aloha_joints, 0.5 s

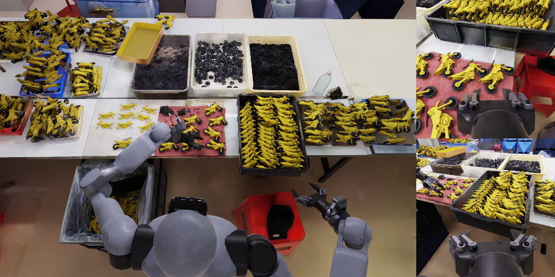R joints -132 49 108 121 51 -35 -55, 300 -451 206, 74 32 -59, 39 -92 -1, 90. L joints 5 -53 32 -82 -32 37 43, 579 -3 54, 22 -68 -71, -95 -31 0, 49. Camera -85 -47 1274, 49 1 -87, 5 -100 1
[0.094, -0.925, 0.556, -1.425, -0.563, 0.638, 0.747, 0.55, -2.299, 0.853, 1.886, 2.109, 0.889, -0.606, -0.955, 1.00]

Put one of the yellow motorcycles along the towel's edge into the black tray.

[0.082, -0.999, 0.648, -1.328, -0.598, 0.570, 0.671, 0.50, -2.299, 0.853, 1.886, 2.109, 0.889, -0.606, -0.955, 1.00]
